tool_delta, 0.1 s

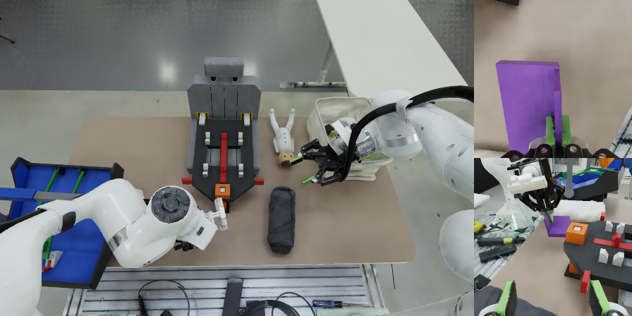R 197 701 416, -91 23 -35, -36 0 93, 67. L -128 807 278, -5 98 20, 25 21 -94, 6. Camera 897, 2 83 55, 100 -3 0

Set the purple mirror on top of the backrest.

R500500500500500500499 L500500500500500500494
